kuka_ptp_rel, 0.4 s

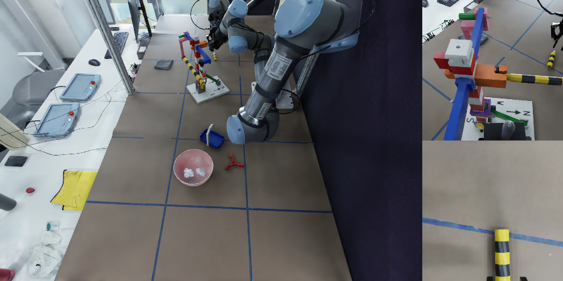R joints 49 -95 105 -56 129 -42, 401 -460 85, -2 21 -98, 99 16 2, 32. L joints -31 -127 -130 -89 -100 -24, 388 41 379, 33 -46 -82, -80 -61 2, 43. Camera 360 1117 1016, 3 -58 -82, -100 -4 -2

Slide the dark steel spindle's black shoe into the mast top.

R: GRIP(31.9)
L: PTP_REL {A1 -3.68, A2 -1.89, A3 2.85, A4 -1.11, A5 -4.66, A6 2.34}
L: GRIP(3.0)
